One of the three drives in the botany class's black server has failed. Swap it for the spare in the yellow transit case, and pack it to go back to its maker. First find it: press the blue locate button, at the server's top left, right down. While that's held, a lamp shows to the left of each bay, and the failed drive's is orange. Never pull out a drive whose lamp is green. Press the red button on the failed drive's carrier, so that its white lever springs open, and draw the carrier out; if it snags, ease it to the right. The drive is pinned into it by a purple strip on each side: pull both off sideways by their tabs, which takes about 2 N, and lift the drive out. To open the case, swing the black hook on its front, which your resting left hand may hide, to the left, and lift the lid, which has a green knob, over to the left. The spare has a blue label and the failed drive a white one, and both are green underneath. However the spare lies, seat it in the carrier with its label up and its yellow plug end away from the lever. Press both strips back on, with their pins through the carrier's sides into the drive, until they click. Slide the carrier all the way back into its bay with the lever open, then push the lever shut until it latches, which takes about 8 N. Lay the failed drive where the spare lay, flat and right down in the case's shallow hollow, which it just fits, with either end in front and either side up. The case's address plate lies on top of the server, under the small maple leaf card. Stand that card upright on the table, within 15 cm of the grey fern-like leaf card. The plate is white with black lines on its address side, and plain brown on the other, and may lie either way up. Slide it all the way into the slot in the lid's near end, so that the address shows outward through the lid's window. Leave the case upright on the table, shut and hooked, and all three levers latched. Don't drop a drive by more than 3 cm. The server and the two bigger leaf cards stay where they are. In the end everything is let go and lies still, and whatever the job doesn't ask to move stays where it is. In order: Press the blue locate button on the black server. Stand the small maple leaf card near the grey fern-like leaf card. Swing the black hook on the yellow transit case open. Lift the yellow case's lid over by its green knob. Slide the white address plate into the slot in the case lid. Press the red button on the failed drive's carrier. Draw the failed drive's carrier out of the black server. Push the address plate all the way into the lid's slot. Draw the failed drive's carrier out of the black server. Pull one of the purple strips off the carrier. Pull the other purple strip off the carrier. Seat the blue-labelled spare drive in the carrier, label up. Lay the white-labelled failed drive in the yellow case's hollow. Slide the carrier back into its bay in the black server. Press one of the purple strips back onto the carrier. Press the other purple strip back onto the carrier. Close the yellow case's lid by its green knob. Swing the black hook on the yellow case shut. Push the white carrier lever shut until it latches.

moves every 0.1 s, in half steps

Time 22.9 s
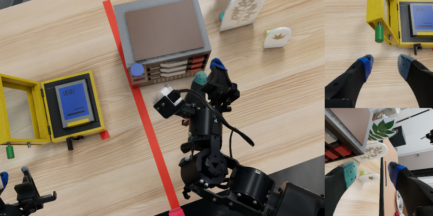C577 R527653310508523597539410518040e568633235 L433668260478565573596502527034e456619172

R525526503516490468500
R521528501516488468495
R519526501516486468495
R521526501516488468494
R520524503515490469500
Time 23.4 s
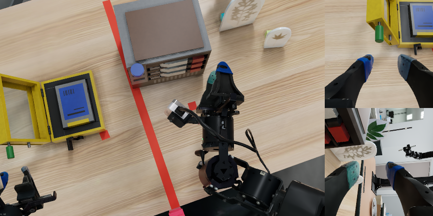C577 R532658311503506600512401506033e571632236 L433668260478565573596502527034e456619172

R512516502508492479500
R507506511504496489500
R501502515504498495500e495502502
R503502516504498495500
R505502515504498495500
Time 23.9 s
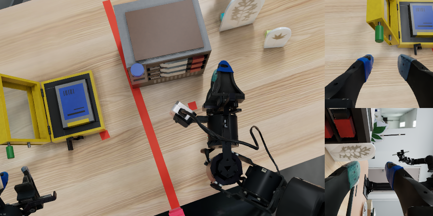C577 R533660313499502600503400502032e571632237 L433668260478565573596502527034e456619172

R505500517504498495500
R505500517502500494500
R504500512
R504500506
R503500503
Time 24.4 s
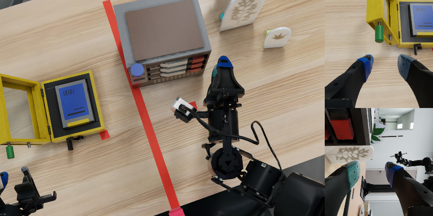C577 R533660315499501600501400501032e570632238 L433668260478565573596502527034e456619172

R504500501
R504500501
R504500501
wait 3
R493492495493504512500
R486484491487510525500
R479476486484512532500
R478478484482512532500
R480478484482512532506
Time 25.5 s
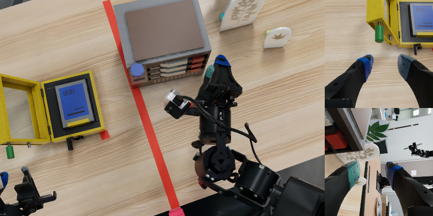C577 R530656314506514599522403512033e569633236 L433668260478565573596502527034e456619172

R480478484481512534506
R481478482483512534507e482508474
R478478484484512532500e477508475
R479482486482512532505
R478480490482512532500
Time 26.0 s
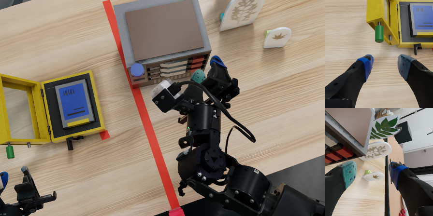C577 R526653310510532594549416524042e564635232 L433668260478565573596502527034e456619172

R474480497482512532500
R467482503484512532500
R461482514486514533505
R458486517484514532505
R453490525484512532506
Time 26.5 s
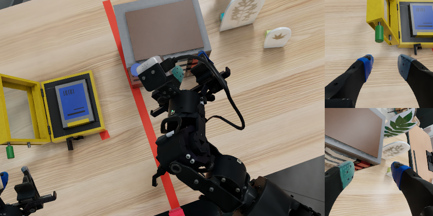C577 R517651312508550586573438529048e553636235 L433668260478565573596502527034e456619172

R449496528482512532500e451498546
R449496530483512530505e455492554
R448492532485512531500
R446494531483512530500
R450496531483514530500
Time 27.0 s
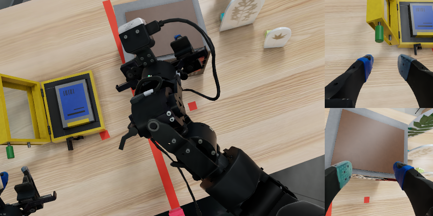C577 R504652319501565576589465529054e541634245 L433668260478565573596502527034e456619172

R470496519491510518500e487486542
R475498516492508516505e498486542
R472498518491506514505
R470496519492506516500
R481496512494504511500
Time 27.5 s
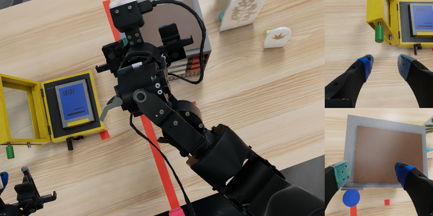C577 R497652322495571571595481525058e536631252 L433668260478565573596502527034e456619172

R490506509495504507500e501492520
R490510509498502506500e506494519
R494510511499500502500
R493510508499502504500
R493510508
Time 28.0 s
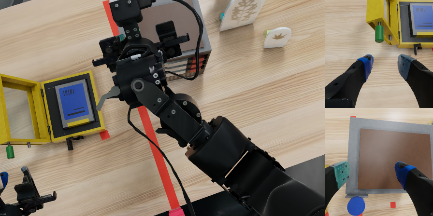C577 R495655324493572569596486524058e536630255 L433668260478565573596502527034e456619172

R494510506499502504500
R494508506e504496512
R497504503e506496513
hold
hold
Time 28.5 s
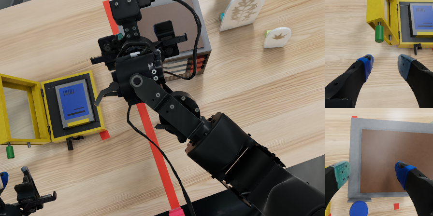C577 R494657325493573568597488523058e536629256 L433668260478565573596502527034e456619172

hold
R500514511499500502500
R501530520
R505532515
R504524506
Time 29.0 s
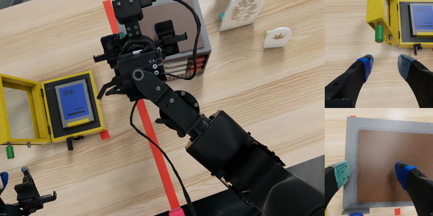C577 R494661328492572568597488523058e536629257 L433668260478565573596502527034e456619172

R501518503
R500520500
R513514500
R525506503
R533506503e532506505
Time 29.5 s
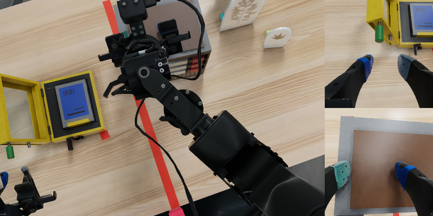C577 R496663329491572569597489523058e537629256 L433668260478565573596502527034e456619172

R535506504e532504505
R535504504
R533504502
R533506502
R537506505
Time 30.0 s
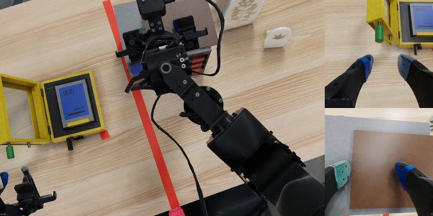C577 R504663331491572569597489523058e544630257 L433668260478565573596502527034e456619172

R535506504
R537506503
R520492497
R506478494
R494468494
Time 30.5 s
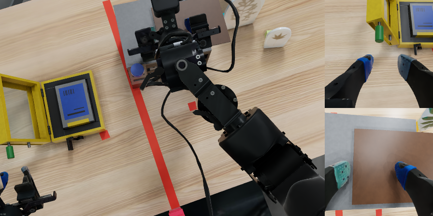C577 R509661331492573567597489523058e547631257 L433668260478565573596502527034e456619172

R491464495
R492474497
R496488501
hold
hold
R511496483509494486500
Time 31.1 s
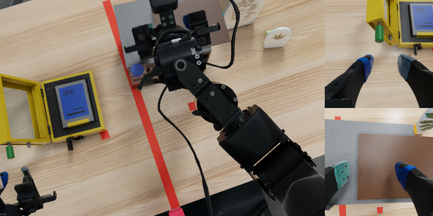C577 R508657330493572569596487523058e548630257 L433668260478565573596502527034e456619172

R522492468516490474500
R527498455515488469500
R528498453515486469500
R525496454517486470494e525516454
R525498454517486470494e519516447
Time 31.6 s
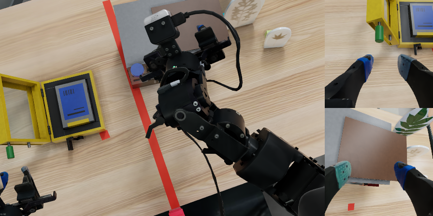C577 R516653322504559581586457527055e556633251 L433668260478565573596502527034e456619172

R523502449512488472494
R523498453513488471500
R526498458515486469495
R525502460515486469500e526506446
R526506465515486469495e521504442
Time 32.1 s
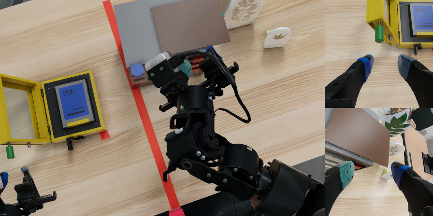C577 R522651313509544589568431527047e563634242 L433668260478565573596502527034e456619172

R524512468513490471500
R524512481515490469500
R520516486515486469500
R522524491516486468495
R523526496516488468495e516496480
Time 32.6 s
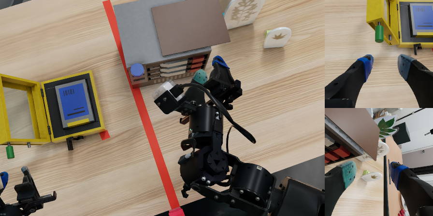C577 R527652310508526596544412520042e569633237 L433668260478564573596502527034e456619172

R520528499516488468494e509498480
R525530501514490467500
R525526503516490468495
R525526503516490468500
R519528501515488469500
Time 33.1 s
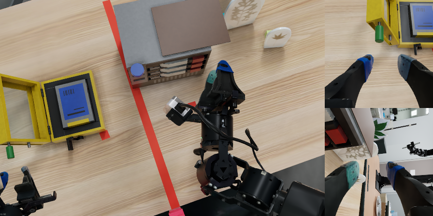C577 R532657311504509600517402508034e571632235 L433668260478564573596502527034e456619172

R516524502515488471500
R513516500509494480500
R505508508504496489500
R502502513502498494500
R503502516504498495500
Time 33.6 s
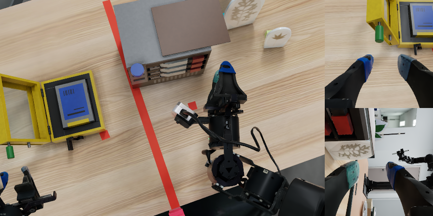C577 R533659312500502600503400502034e571632237 L433668260478564573596502527034e456619172

R503504516
R503504516501498496500
R503502516502498494500
R503502510
R503502503
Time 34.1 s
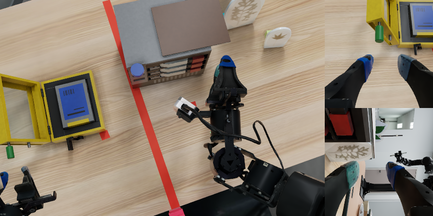C577 R534660315499501600500400501034e571632239 L433668260478564573596502527034e456619172

hold
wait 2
R499502527500498500500
R498504552
R499498568502500501500
R501496568
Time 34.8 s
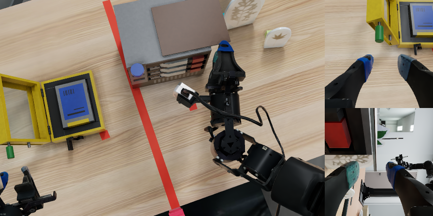C577 R533661325497501600500400501034e569632244 L433668260478564573596502527034e456619172

R500496540502500501466
R502498513502500501466
R500502500499500502481e495504492
hold
hold
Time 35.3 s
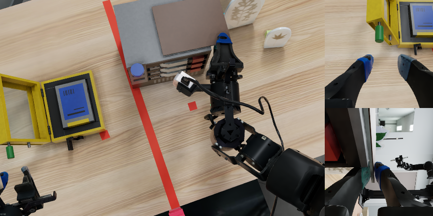C577 R533660329497500600500400500004e567632246 L433668260478564573596502527034e456619172

hold
hold
hold
L529490502495502483500
L556478503493502468500
R503476497 L567468507494504464500
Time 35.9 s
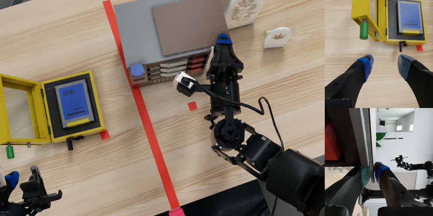C577 R533660329497501600500400501004e568632245 L440665260489570571596488527034e456619172

R505452493 L566468507494504464500
R507454488501488504497 L566470507494504464500
R505472481499476508497 L565468509495502466500
R508492473495468509497e554476475 L567468507496502464500
R505498470494464511497e550476473 L569468508495502462500
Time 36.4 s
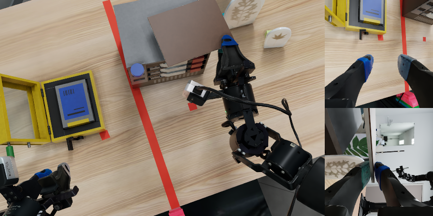C577 R533654324478502598506400504004e579627242 L457658261515574565587459526034e456621173

R507498469493466512497 L569468508495502462500
R506498470494466511497 L569468508495502462500
R504498472496464511497 L572470507495502462500
R505500470494464511497e528478487 L569470508495502462500
R505504468494464511497e521482482 L571468509495504462505
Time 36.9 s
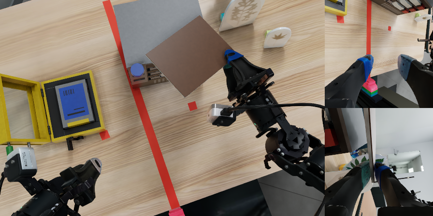C577 R532653316446503584514402513004e588621239 L474651262541569560569434529035e459625177

R513504471494466511497 L569468508495504462505
R512502472495466509497 L572468507493504461500e544532526
R511502474495466509497e507492492 L572468507493502461500e554532528
R508504471495466509497e500502489 L571466509495502460500
R513504475494470511497 L570468506495502462500
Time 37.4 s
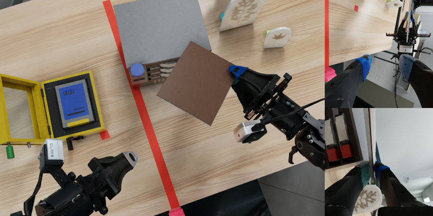C577 R533654308422500562518404523004e591618238 L491643263563555555544416533038e467631183

R509502486496482505497 L543480505496502477500
R507502492497484503497 L537482505497502480500e537512516
R504496489497480508497e489512500 L540480506498502476500e543512516
R507500488495480507497e488514498 L543480505497500473500
R507498498498492506497 L526490503497500486500
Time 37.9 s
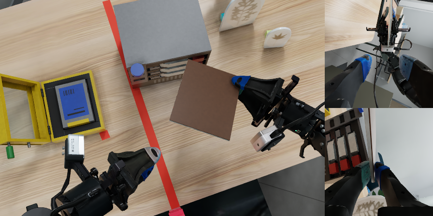C577 R534655303412498547518406530004e589619238 L501639264573544553528411535038e474633186

R505500498499492504497 L524494504499502491500
R501496496499490504497 L523498508498502493500
R503498497499490504497 L522500510498500493500
R501498496499492504497 L517500511
R503500499499494504497 L516500508499500496500
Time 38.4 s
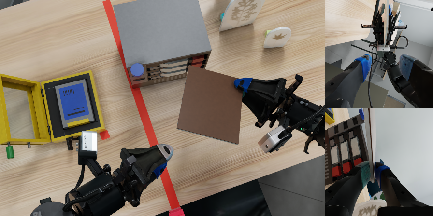C577 R534655301408496540518407532004e589620239 L506639265576541551524410536038e477634187

R499500496499492504497 L516498508500500494500
R501500498497492503497 L516500510
R501498498497494503497e491508501 L514500507499500496500
Re492508497 L509498505
R501496504 L503498503
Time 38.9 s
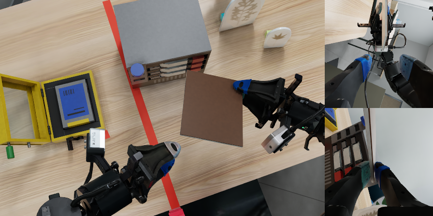C577 R534654300406495535518408534004e587621240 L508639266577539550522409536038e478634188

L501498504
hold
hold
hold
hold
hold
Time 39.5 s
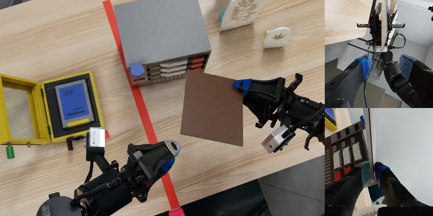C577 R534654300406495535518408534004e587621240 L508638266577538551521409536038e478635189

hold
L504502508
L508504513
L510504519
L510504519501502498500
L520508520
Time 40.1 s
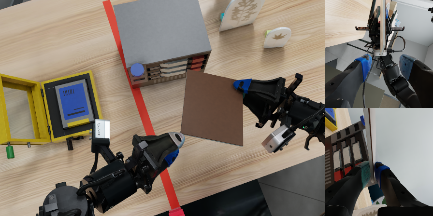C577 R534654300406495535518408534004e587621240 L510640270577538551521409536038e479635192

L529514521
L530510517
L516506510
L512504509
L514506509
